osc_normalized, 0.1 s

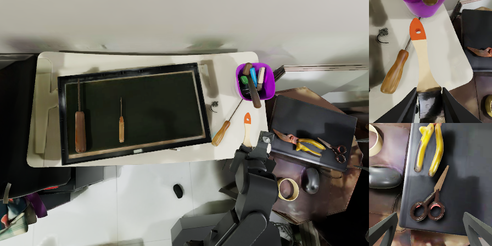R 524 -375 143, 21 46 -86, 96 -25 11, 86. L 574 56 208, 54 -29 -79, -36 -93 10, 33. Camera 562 302 768, 18 -11 -98, -9 -99 10

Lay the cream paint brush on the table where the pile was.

[0.000, 0.000, 0.000, 0.000, 0.000, 0.000, -0.73, 0.002, -0.051, -0.053, 0.001, 0.005, -0.114, 0.47]
